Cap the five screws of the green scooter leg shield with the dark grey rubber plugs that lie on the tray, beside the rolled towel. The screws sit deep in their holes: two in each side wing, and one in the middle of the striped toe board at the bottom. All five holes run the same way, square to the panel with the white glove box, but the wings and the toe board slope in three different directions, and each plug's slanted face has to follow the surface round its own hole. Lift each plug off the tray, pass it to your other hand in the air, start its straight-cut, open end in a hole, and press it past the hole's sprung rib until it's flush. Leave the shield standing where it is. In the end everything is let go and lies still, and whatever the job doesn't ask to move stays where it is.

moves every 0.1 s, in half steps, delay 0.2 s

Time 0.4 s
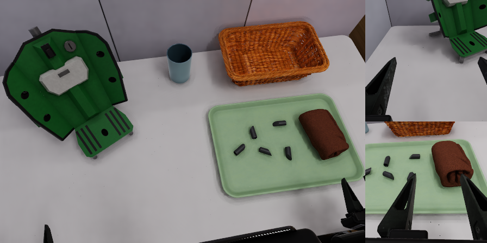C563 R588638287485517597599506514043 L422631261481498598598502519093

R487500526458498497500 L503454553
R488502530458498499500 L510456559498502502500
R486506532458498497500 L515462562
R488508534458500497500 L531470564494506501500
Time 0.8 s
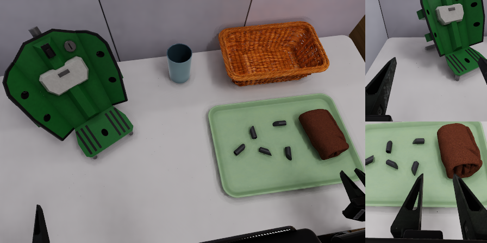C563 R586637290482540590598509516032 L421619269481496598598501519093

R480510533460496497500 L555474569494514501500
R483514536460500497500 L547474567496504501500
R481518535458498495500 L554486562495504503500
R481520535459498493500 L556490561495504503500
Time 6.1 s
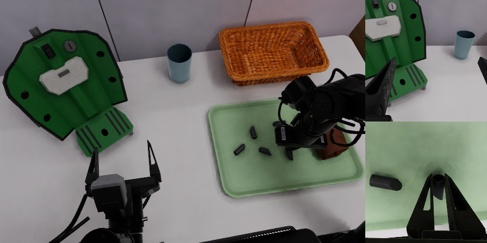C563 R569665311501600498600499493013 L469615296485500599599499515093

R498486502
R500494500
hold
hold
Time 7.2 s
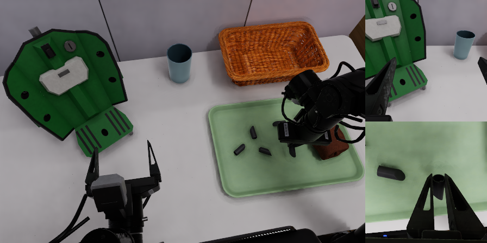C563 R569660312500600499600499493013 L469615296485500599599499515093

R467464500509510518490 L513504504492516499460
R451458501512512524490 L511498506494516497469
R437460501513510527490 L513502506492518497481
R432462504515510527490 L513504506492518497492
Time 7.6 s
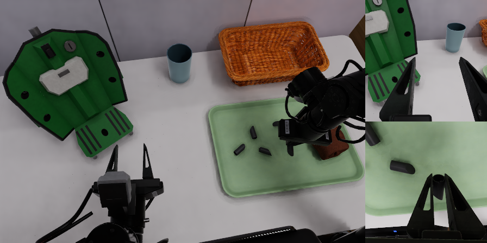C563 R565656312493600502599508487013 L473618297495505600600501505043

R431466502513510529490 L511504506492516499500
R431470500513510529490 L513506506492516499500
R431474498511508528490 L515506507491518496500
R430476496511508528490 L515506507491518496500
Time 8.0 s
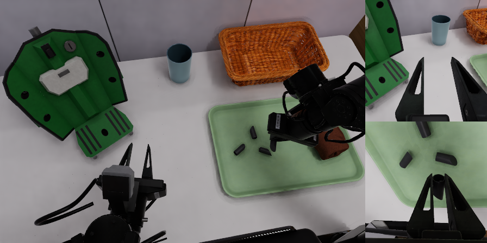C563 R552649313475596512594527479013 L477619298509511599600500491030

R432476496509508528490 L513504508492518499500
R430478494509508528490 L513504508492518499500
R432478496509508528490 L513506508492516497500
R430480496507506528490 L513506508491516496500
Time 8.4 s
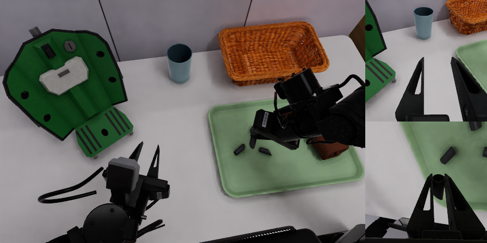C563 R540645313460590520586544476013 L481621298522516596598499478030

R430478496507506530490 L513508508490516498500
R430480496507506530490 L511506508492516499500
R432482494505506527490 L511506508494514499500
R432484494505506527490 L508508510494512499500
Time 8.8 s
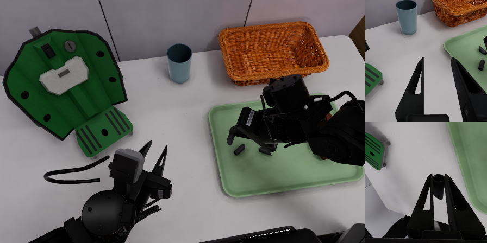C563 R524640313443577529572564473013 L486623299536522590593496464030

R438486497503508527490 L506506509494510499500
R442492496502506525490 L504508509494510501500
R452496497498506520490 L507506507496508501500
R458500497495506517490 L504506509496508501500
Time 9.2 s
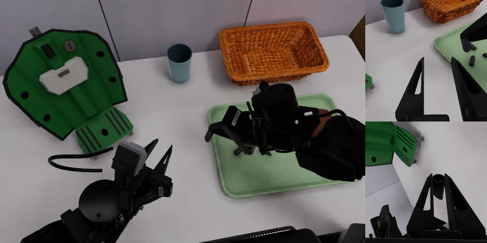C563 R512634313430562536556578472013 L488624300545525586589493455030

R466500498493508515490 L505508507496508501500
R468502496493508515490 L503508509496506501500
R474504497492506513490 L503506507496506501500
R478506496490506510490 L503506509496506501500
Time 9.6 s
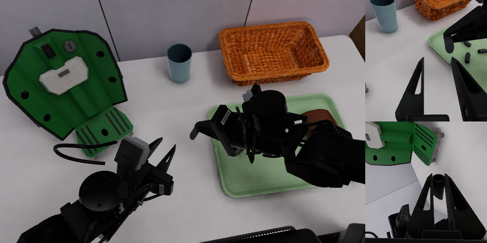C563 R505631313425554538544584467013 L490624301550527582586493450030

R482506499490506510490 L503504509496506499500
R482506497490506510490 L503506509498506500500
R486506498488508508490 L501506508498504502500
R484506497488506508490 L501506508496504501500
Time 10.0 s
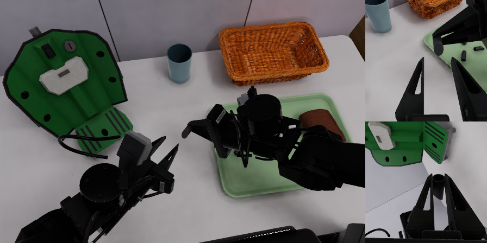C563 R500630313422548539533585460013 L491625302555529579583491445030

R484504497490506510490 L502504511
R484502497490506510490 L504506513
R491508496493504505490 L502506511
R494508499 L499504506
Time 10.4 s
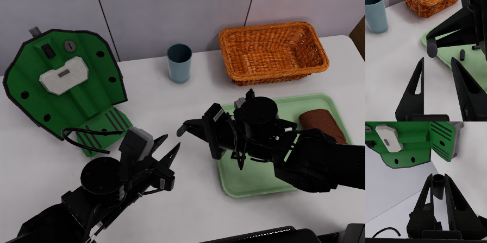C563 R498629313421546540525585453013 L492626303557530577582491443030

R498510498 L497500504
R498508498
R498508498
R498508498
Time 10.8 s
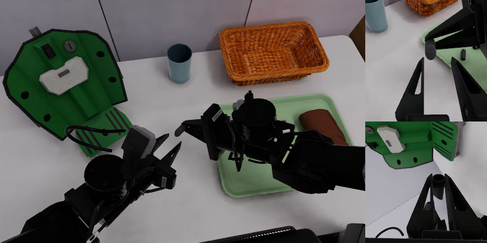C563 R497629312420545541522584450013 L493626304556531576582491443030

R498506498
R498504500
hold
hold
hold
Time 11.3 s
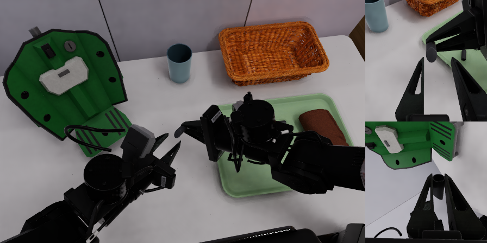C563 R497630312420545540522584450013 L492627304556531577582491443030

hold
L503506509
L505512515
L505516517
L505516515
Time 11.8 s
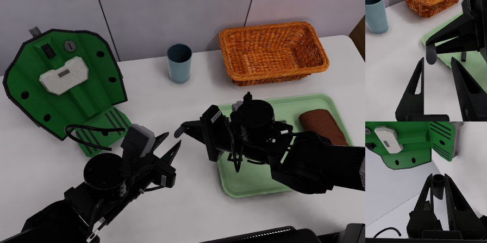C563 R497630312421545540522583450013 L493626305557530577582491443030

L506512513
L506512513500502502500
L506510513
L506508513
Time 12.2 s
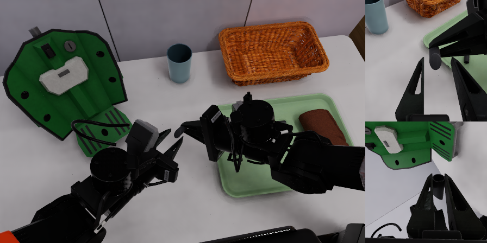C563 R497630312421545540522583450013 L494629307557531576582491443030

L506506509
L505504505
L504504503498500500495
L502502502500500500495
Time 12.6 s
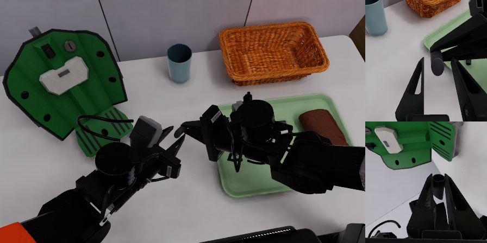C563 R497630312421545540522583450013 L495630310557531576581491443030

L502502500500500500479
L500502500500500500481
L500502500498500500490
L500502500498500500494
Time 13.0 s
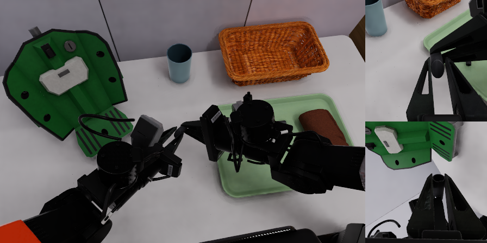C563 R497630312421545540522583450013 L495630310557531576581491443015

L500502500500500500494
L500500500500500500494
R502500500500498500520
R502500500500500500520
R510504512502500498516 L492496488500498502490
R518508522503498496500 L484492477
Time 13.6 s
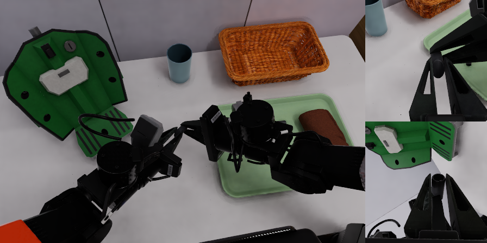C563 R497630312420545540522583450023 L495630310557531576581491443013

R534518526505492481500 L460480473502492513490
R544524524510488467500 L442472473504484523490
R550516517510486465500 L432462482505480527490
R551512511510484465500 L431456490506482525490
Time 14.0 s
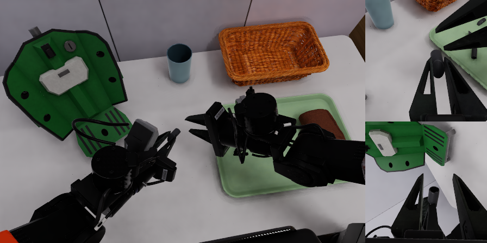C563 R501633315423551538532583454032 L490631307551536578585497447013

R552510505510482467500 L430460496504482525490
R552508505508482467500 L424466503501480527490
R555512502508480467500 L424468507501480527490
R553512501508480469500 L423468509499480528490
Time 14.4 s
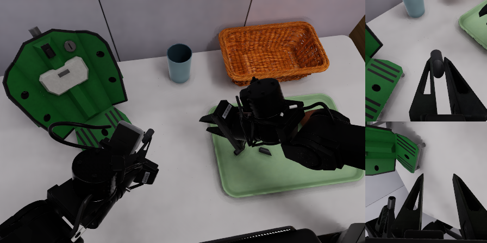C563 R511638317434567533558574466032 L476626306532544584589515458013

R553514499504478468500 L423470509497480528490
R551514497504478468500 L425472511497480528490
R551516499503476470500 L425474511497480528490
R551522497502476468500 L425476513497480530490
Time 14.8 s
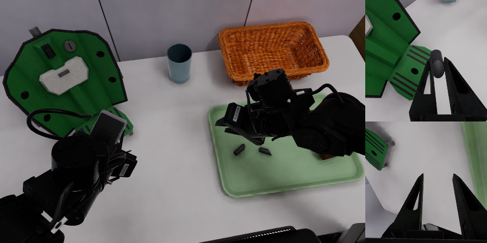C563 R520640316444578528576562479032 L464622307514550586589531467013

R551524497500476467500 L424478515495480530490
R550524495497474469500 L424482515493480529490
R552526495497474469500 L424486517491480529490
R551526497497474469500 L423488519489480528490
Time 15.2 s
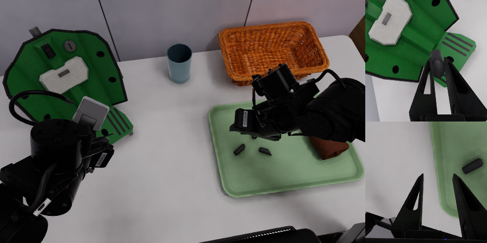C563 R531644315459589520591542499032 L447617310490553584584550479013

R550526495495474471500 L429490520489482528490
R548528494493474470500 L434492519487484528490
R546530494493470472500 L444496516487488528490
R542530493492468474500 L450498516487492528490
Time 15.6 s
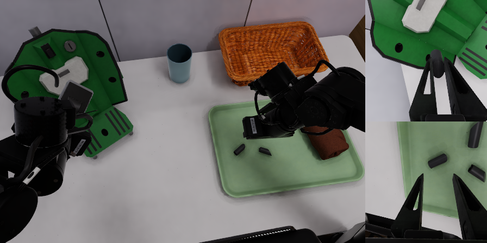C563 R541649314475596513596522518032 L433614313469554578575565484013

R536528494492468478500 L461502513485498526490
R529524495493466481500 L465502512486498524490
R523522498495464483500 L472500511486500522490
R517520497496462487500 L476502510486504522490
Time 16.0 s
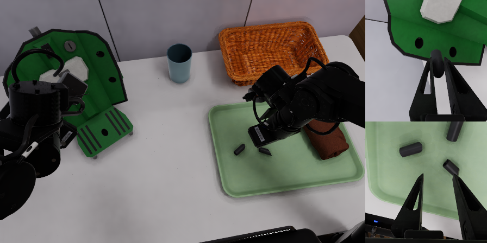C563 R547653312487599506592509538032 L425614315458554573563575481013

R513518498496462489500 L480504509486506522490
R511516498496462491500 L482504507486506520490
R507510497497478493500 L491502506494502513490
R504510499497478493500 L491502506494502513490
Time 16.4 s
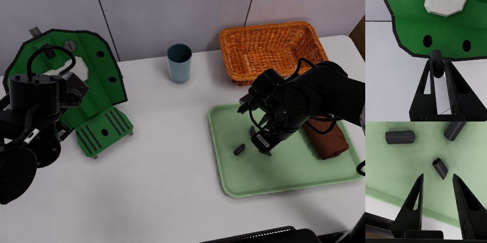C563 R551657312496600502577502564032 L421614317451554568549582470013

R505512497495466493500 L491502506489506516490
R503516496497476495500 L488506508492504511490
R500518498498494498500 L488506510
R500510498 L491504504
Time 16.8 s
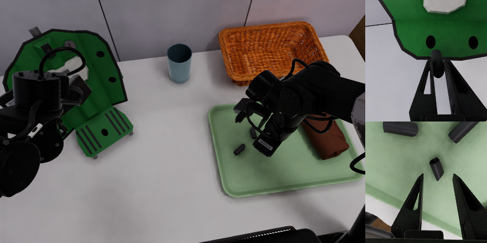C563 R552659312500600500563500577032 L419615319448553567540584464013

R501506496 L496504501
hold
hold
hold
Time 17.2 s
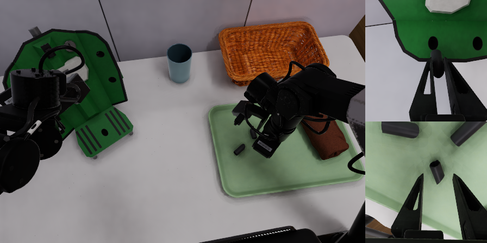C563 R552660312500600500562500578032 L418615320447553567539585464013

hold
R500500500498494500500 L495504503
R500500500498488500500 L493506507
R500500500500486500500 L490508508498500500490
R500500500500486500500 L490508508
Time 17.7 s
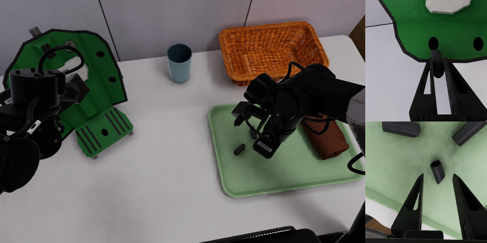C563 R552661312500600500560500580032 L417615320448553567539585464013

R500498500500486500500 L488508508
R500498500500486500500 L488508510498500500490
R500498500500486500500 L488510508
R500498500500486500500 L490508510
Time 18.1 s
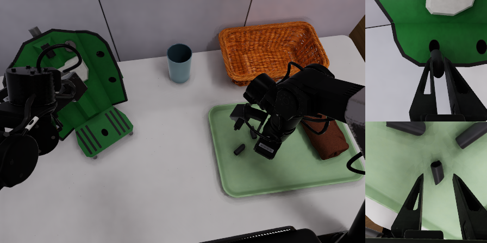C563 R552661312500600500552500585032 L415617322448554567539584463013

R500498500500486500500 L490506510
R500498500500486500500 L490508508
R500498500500486500500 L488508508
R500500500500486500500 L489510506
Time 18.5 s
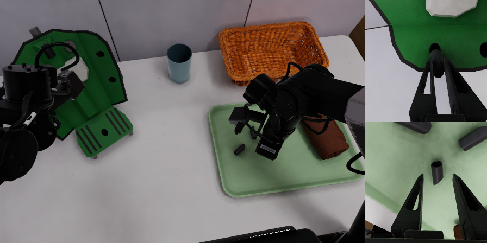C563 R552661312500600500544500590032 L414618324448554566539584462013

R498498500500486500500 L489510506
R498498500500486500500 L489510506
R500500500500492500500 L490508508
L492510511
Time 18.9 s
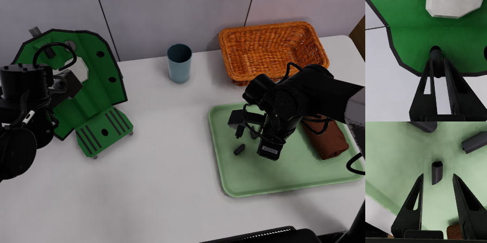C563 R552661312500600500536500593032 L412619325448554566539584462013

L494508509
L495506505
hold
hold
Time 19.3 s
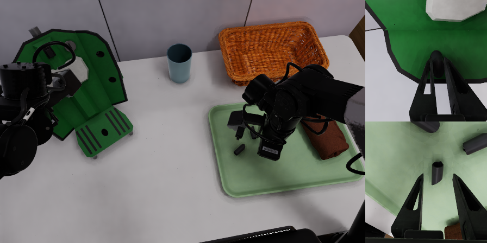C563 R552661312500600500533500594032 L410621326448554566539584462013

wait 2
R502510502 L500500500500500500514
R502524500 L500500500500498500510
R500532498 L505496495500500500507
R502532498 L512490490
